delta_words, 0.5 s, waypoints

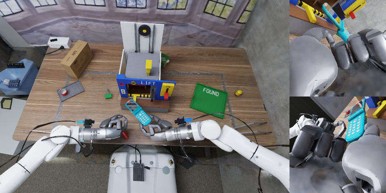R 20 722 230, -65 14 74, 74 -8 67, 48, tips -58 -131 240, -55 -191 240, -21 -141 139, -5 -146 136, 10 -156 126. L -95 744 256, 46 13 88, 89 -2 -46, 0, tips -38 159 219, -41 166 219, -19 147 133, 2 149 132, 19 156 121. Camera 880, 2 90 44, 100 -2 0

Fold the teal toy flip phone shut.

R left 1 up 2 away 1 tipaway 0 close 48 L right 5 down 1 away 5 cw 1i500500500
